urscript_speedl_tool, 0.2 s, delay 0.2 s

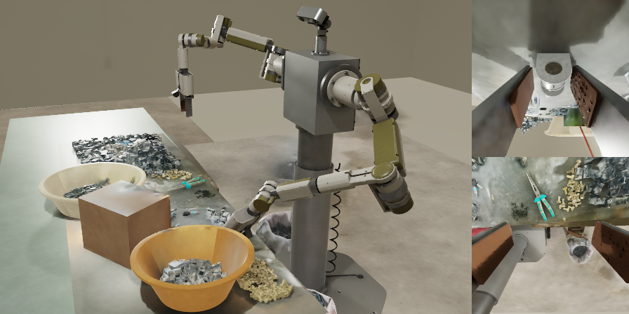R -212 555 2097, 2 100 0, -32 1 95, 84. L -20 866 1560, -43 80 42, -70 0 -72, 38. Camera 887, 0 34 94, 100 0 0

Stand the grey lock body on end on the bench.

speedl(in_tool([0.000, 0.000, 0.000, 0.00, 0.00, 0.00]), a=5) # right
rq_move(0) # right
speedl(in_tool([0.002, 0.001, 0.001, -0.01, 0.00, -0.01]), a=5) # left
rq_move(208) # left
